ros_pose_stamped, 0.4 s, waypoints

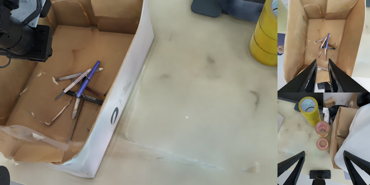R 274 -352 310, 50 1 -87, 0 -100 -1, 98. L 368 294 263, 32 -1 -95, -11 -99 -3, 30. Camera 0 -1 855, 41 12 -90, 5 -99 -11
right_pose: {position: {x: 0.2735, y: -0.3518, z: 0.3101}, orientation: {x: -0.966, y: 0.003, z: -0.258, w: 0.003}}
right_gripper: {position: 0.0982}
left_pose: {position: {x: 0.3678, y: 0.2944, z: 0.2633}, orientation: {x: -0.985, y: 0.058, z: -0.164, w: 0.005}}
left_gripper: {position: 0.0302}

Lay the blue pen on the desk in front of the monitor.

left_pose: {position: {x: 0.4131, y: 0.2561, z: 0.1162}, orientation: {x: -0.986, y: 0.164, z: -0.013, w: -0.012}}
left_gripper: {position: 0.0293}
